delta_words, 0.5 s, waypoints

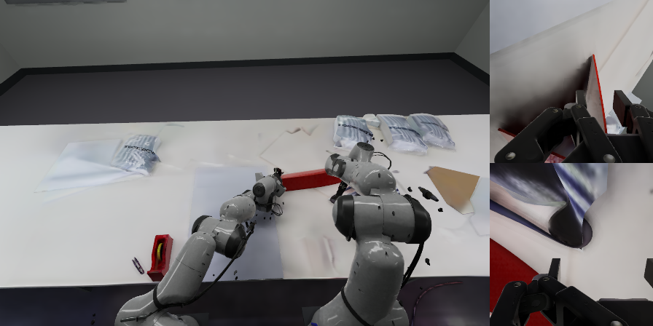R 499 1003 648, -1 100 -1, -56 -2 -83, 89. L 214 1087 818, 47 56 68, -12 -72 68, 37. Camera 1131, -1 76 65, 100 2 0

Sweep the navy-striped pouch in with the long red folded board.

R right 45 down 59 away 10 tipaway 1 ccw 3 tipright 1 L left 33 up 6 near 11 tipnear 1 open 1
